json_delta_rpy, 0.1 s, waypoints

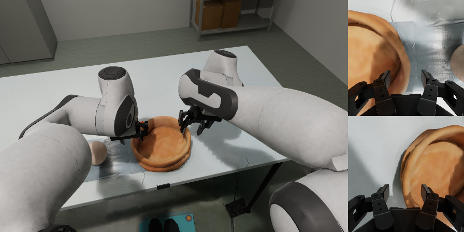R 707 -141 81, -4 27 -96, 10 96 26, 55. L 715 84 84, 9 -2 -100, 8 100 -2, 53. Camera 198 46 756, 66 -15 -74, -23 -97 0

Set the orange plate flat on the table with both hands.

{"right": {"position": {"x": -0.3, "y": 4.2, "z": -10.8}, "rotation": {"roll": -0.2, "pitch": 0.1, "yaw": 0.0}, "grip": 0.62}, "left": {"position": {"x": 2.3, "y": -0.4, "z": -11.9}, "rotation": {"roll": -0.4, "pitch": -0.4, "yaw": 0.4}}}
